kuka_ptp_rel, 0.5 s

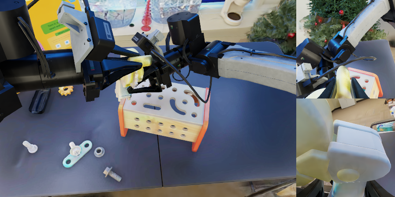R joints 40 129 107 -3 -70 -5, 327 75 237, -37 92 -14, 90 31 -32, 48. L joints -37 79 75 -11 39 24, 267 64 375, 21 -96 -19, -96 -16 -24, 17. Camera 15 71 631, 55 -8 -83, -12 -99 1

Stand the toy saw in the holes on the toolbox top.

R: PTP_REL {A1 0.04, A2 -0.11, A3 -0.24, A4 0.12, A5 0.10, A6 0.04}
R: GRIP(48.4)
L: GRIP(3.4)
